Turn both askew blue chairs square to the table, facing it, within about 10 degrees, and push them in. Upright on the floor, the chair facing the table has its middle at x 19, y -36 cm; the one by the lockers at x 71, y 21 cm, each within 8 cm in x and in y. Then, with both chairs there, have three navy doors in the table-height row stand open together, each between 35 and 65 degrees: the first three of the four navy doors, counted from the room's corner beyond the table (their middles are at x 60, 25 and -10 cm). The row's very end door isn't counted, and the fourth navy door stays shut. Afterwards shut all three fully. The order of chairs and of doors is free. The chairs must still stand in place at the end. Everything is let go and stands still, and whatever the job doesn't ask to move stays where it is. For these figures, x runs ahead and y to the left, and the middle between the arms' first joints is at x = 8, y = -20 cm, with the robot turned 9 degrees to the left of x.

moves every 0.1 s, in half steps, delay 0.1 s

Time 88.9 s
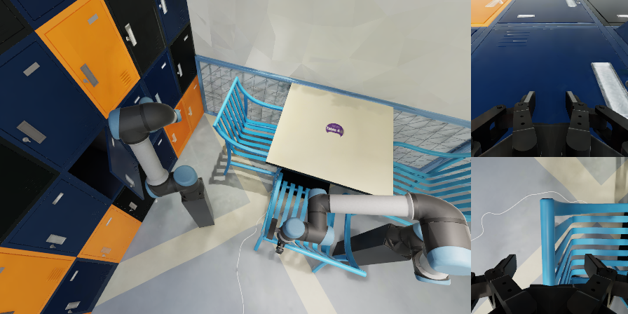C560 R558786295500600500534500594085 L337792485450585518466500406040

L496500502
L500500500
hold
L502498498
hold
L504498496
L504496496
L506496494
L506496494
L531454486
L554412477
L551416479
L541432481
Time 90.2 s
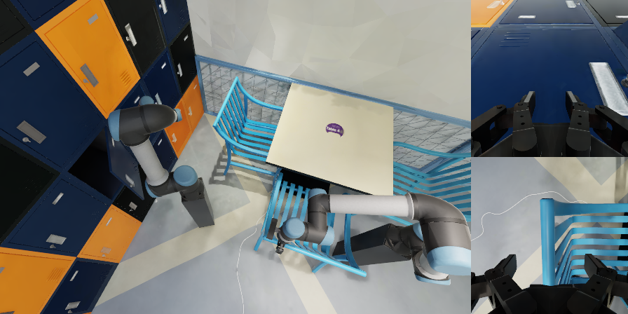C560 R558786295500600500534500594085 L339788485450585518466500406040

L527458486
L517478491
L510490493
L506496494
L504498496
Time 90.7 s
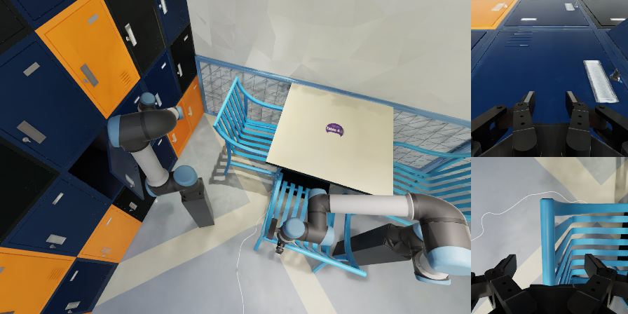C560 R558786295500600500534500594085 L343781483450585518466500406040

hold
hold
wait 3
L492502467500494500500
L475506380500478500500
L463514261500458498500
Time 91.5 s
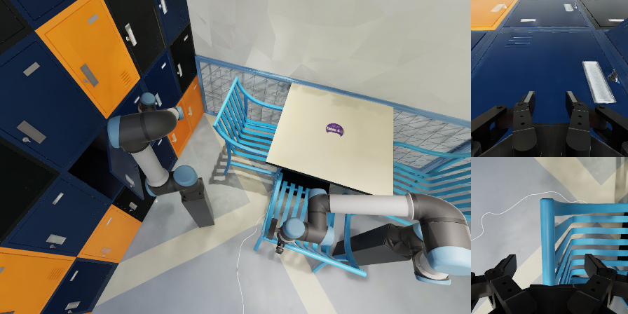C560 R558786295500600500534500594085 L343781481450585517466499406040

L466514277500460498500
L473528192500446498500
L485526261500458500500
L500542205500448500500
L506536276500460500500
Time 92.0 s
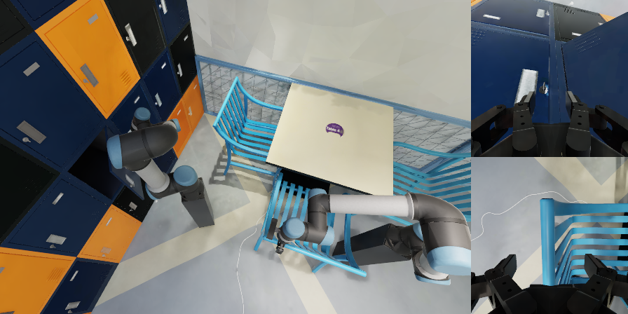C560 R558786295500600500534500594085 L339784446448585506488500401040

L519546253500454500500
L523544287500460500500
L520536341500470500500
L515524395500480500500
L508514442500488500500
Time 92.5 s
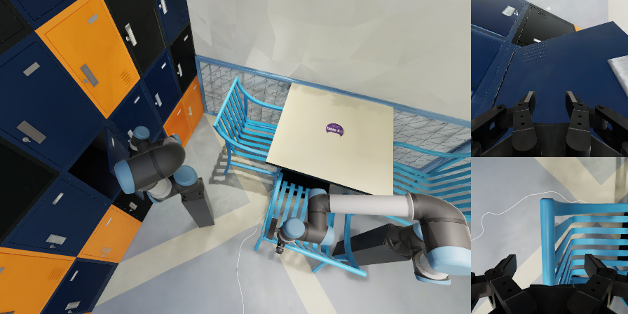C560 R558786295500600500534500594085 L341790413447585495509500400040

L504508470
L501504486
L500502492
L500500496
hold
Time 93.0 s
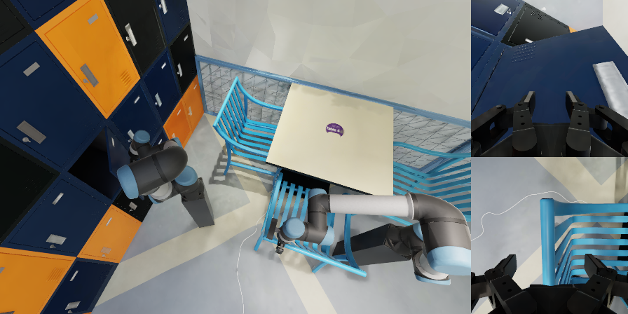C560 R558786295500600500534500594085 L341791408448585493512500401040

hold
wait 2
L490500497500504500500
L480500495500506500500
L471500490500508500500
L463500488500510500500
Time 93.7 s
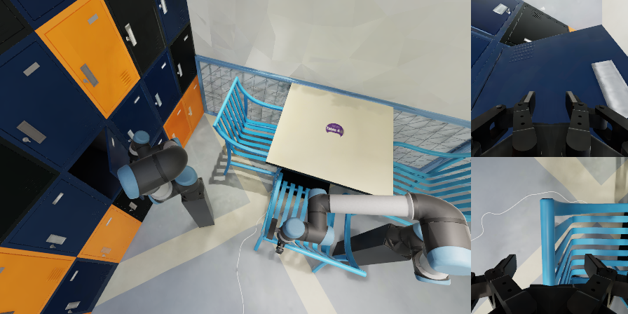C560 R558786295500600500534500594085 L341791407448585493512500401040

L457498485500510500500
L459498487500510502500
L457498487502512502500
L457498487502514500500
L455498487502516500500
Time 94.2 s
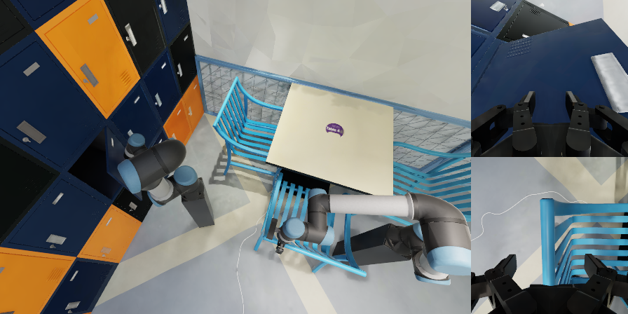C560 R558786295500600500534500594085 L335791404447585496507499400040

L459498489500516500500
L456498491500518500500
L454498491500518500500
L452498493500520500500
L456498493502518500500
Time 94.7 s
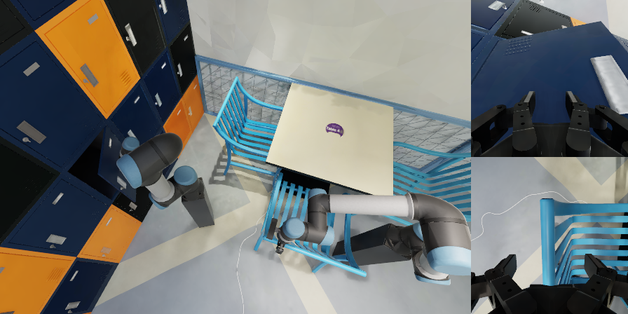C560 R558786295500600500534500594085 L329791402447585500498499400040

L454498495502518502500
L452498497502520502500
L452498497500520502500
L454500499500518500500
L456500499500518500500
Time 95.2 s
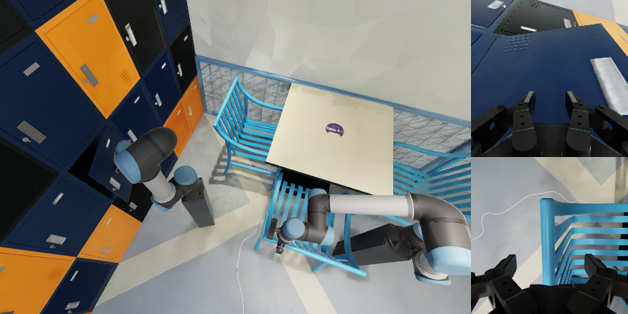C560 R558786295500600500534500594085 L323791401447585506488500401040

L458500501500518500500
L460498503500516500500
L462498504502516500500
L466498504502514500500
L470498504502512500500
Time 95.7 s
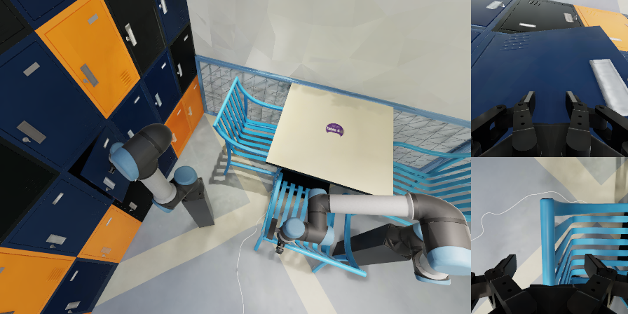C560 R558786295500600500534500594085 L317791401448585510480499402040

L474498504500512502500
L476500504500512502500
L476500504500512502500
L478500505500510500500
L478498505500510500500
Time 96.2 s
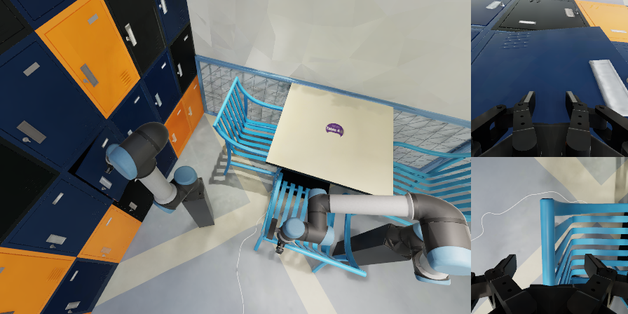C560 R558786295500600500534500594085 L313791401449585513474499404040

L480498505500508500500
L482498505500508500500
L484500505502508500500
L486500505502508500500
L488500505502506500500
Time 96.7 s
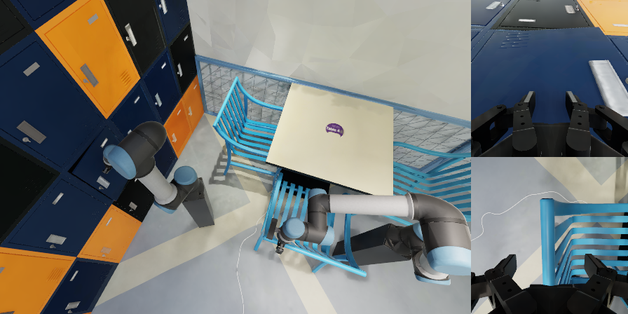C560 R558786295500600500534500594085 L311791401450585516470499405040

L488500505500506500500
L488500503
L488500503500506500500
L488500503
L490500503
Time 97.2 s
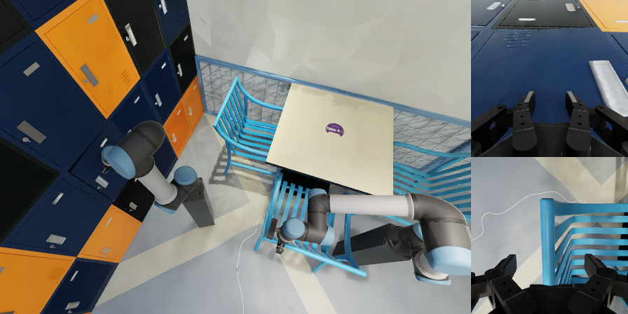C560 R558786295500600500534500594085 L309791401450585517467500406040

L490500505
L490500505
L490500505
L490500505
L490500505
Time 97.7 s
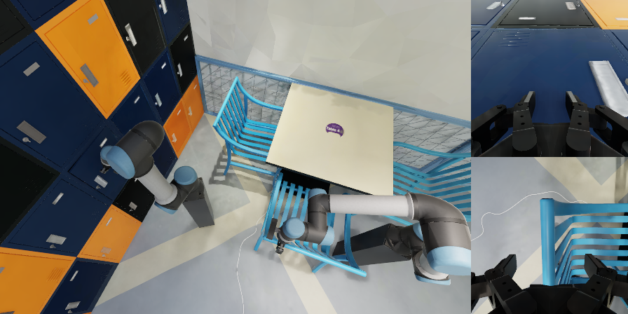C560 R558786295500600500534500594085 L308791402450585518466500406040

L492500503
L494502504
L496502504
L496502504
L496500504
L496500504
hold
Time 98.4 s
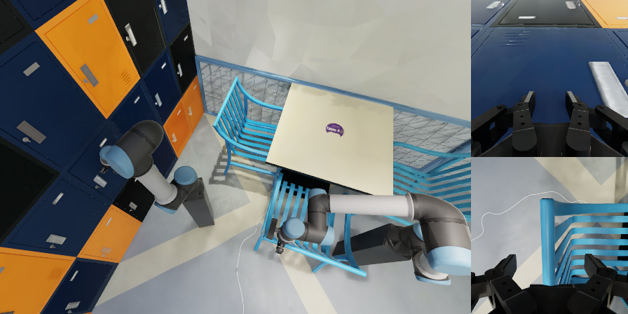C560 R558786295500600500534500594085 L307791402451585518466500406040

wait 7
L498500500
hold
hold
L496500500
hold
L496500502
L496500502
hold
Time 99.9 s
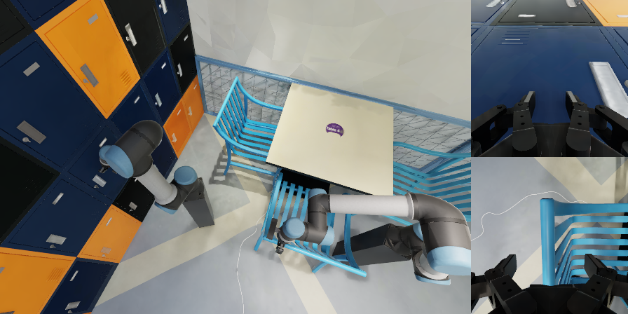C560 R558786295500600500534500594085 L306791402450585518466500406040

L500500500
hold
L502498500
L504498498
L504496498
L504496498
L529456490500500500540
L553414481500500500540
L576376473500500500540
L592350468500500500540
L576380473500500500530
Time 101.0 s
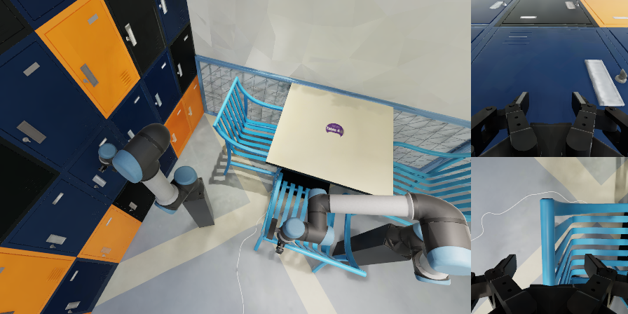C560 R558786295500600500534500594085 L311782401450585518466500406063

L582374471500500500514
L584370469500500500505
L568398474
L549426481
L531456488
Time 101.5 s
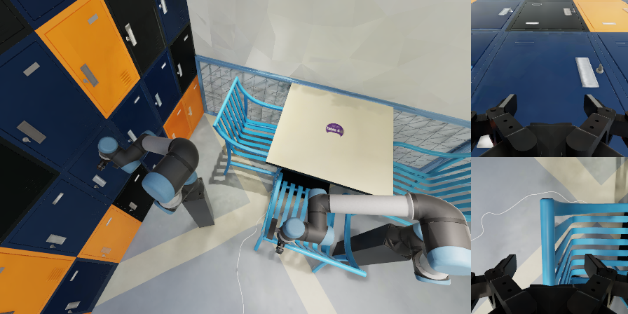C560 R558786295500600500534500594085 L322763397450585518466500406085

L516478495
L508488499
L504494500
hold
hold
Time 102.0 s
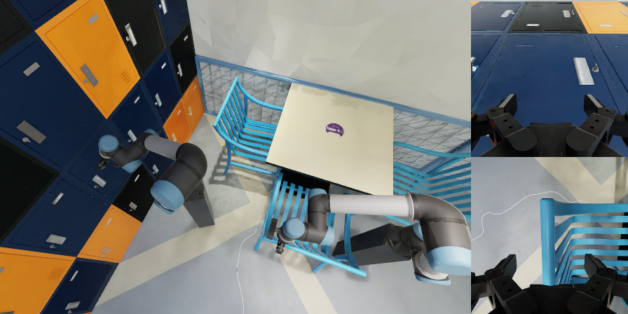C560 R558786295500600500534500594085 L325759395450585518466500406085

L498504500
L498504500
L498504500
L498504500
L498504500
hold
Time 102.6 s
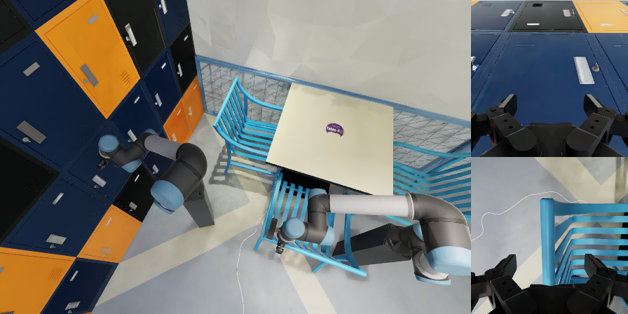C560 R558786295500600500534500594085 L325759396450585518466500406085

hold
hold
hold
hold
hold
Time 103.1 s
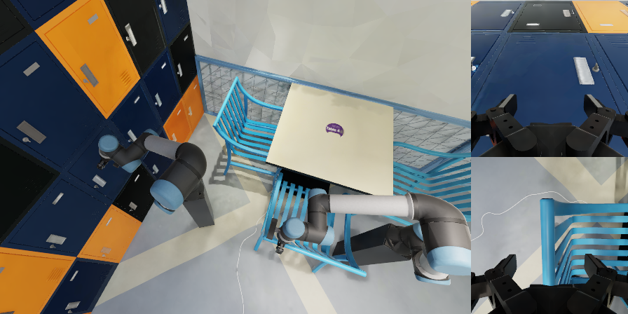C560 R558786295500600500534500594085 L325759396450585518466500406085

hold
hold
hold
hold
hold
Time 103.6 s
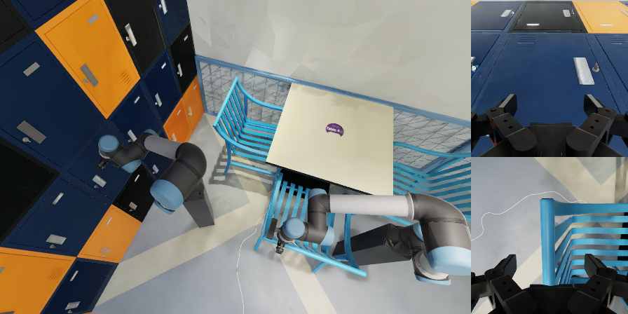C560 R558786295500600500534500594085 L325759396450585518466500406085

hold
hold
hold
hold
hold
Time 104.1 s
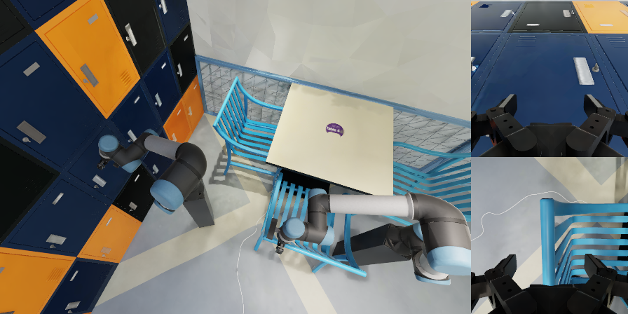C560 R558786295500600500534500594085 L325759396450585518466500406085

done
